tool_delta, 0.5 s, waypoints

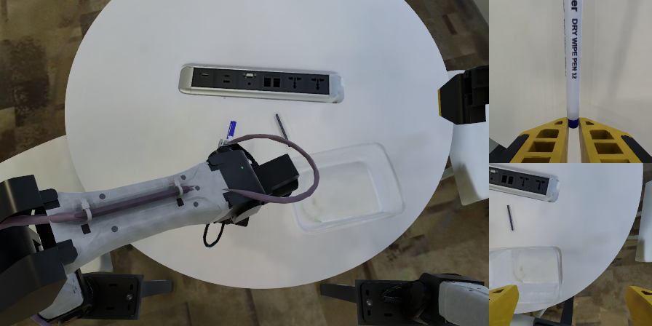R 318 413 230, -11 91 39, 99 5 15, 85. L -56 652 135, -22 96 17, 95 25 -18, 6. Camera 710, 0 95 31, 100 0 0

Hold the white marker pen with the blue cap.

R499431527523488478489 L519491474508522529494
